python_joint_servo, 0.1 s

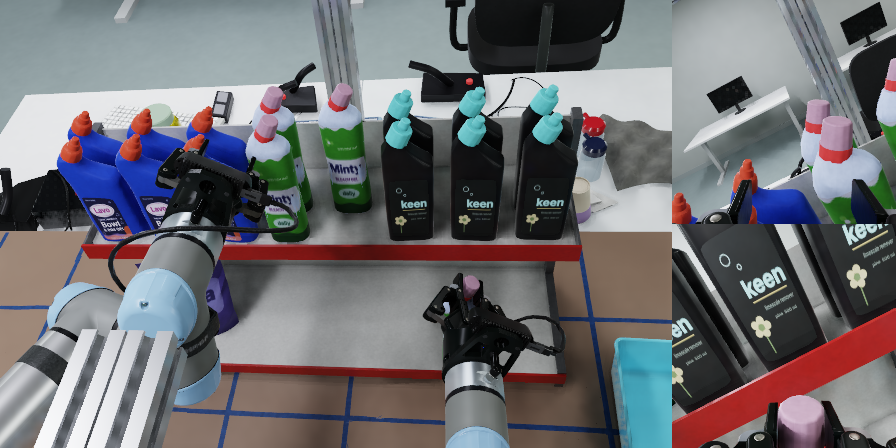R joints 92 -83 129 -216 -90 27, 610 -229 364, 98 0 -17, -8 -89 -45, 31. L joints -110 -96 -90 -5 110 23, 652 99 604, 98 1 -17, -8 -89 -45, 64. Camera 13 -198 1196, 65 17 -74, 11 -99 -13
right.servo_j([1.598, -1.442, 2.243, -3.767, -1.579, 0.475])
right.gripper.move(0.031)
left.servo_j([-1.912, -1.680, -1.576, -0.088, 1.926, 0.400])
left.gripper.move(0.064)

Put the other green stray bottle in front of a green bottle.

right.servo_j([1.787, -1.532, 2.026, -3.459, -1.765, 0.509])
right.gripper.move(0.000)
left.servo_j([-1.766, -1.555, -1.727, -0.054, 1.784, 0.436])
left.gripper.move(0.085)
